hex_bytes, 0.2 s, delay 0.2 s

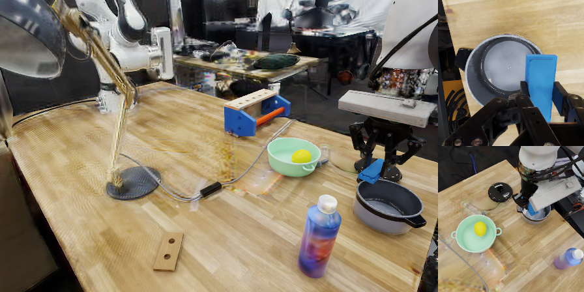R 335 313 439, 3 100 -4, -61 5 79, 32. Camera 428, -1 49 87, 100 2 0

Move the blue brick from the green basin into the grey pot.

8007C083A80980D82CFEA
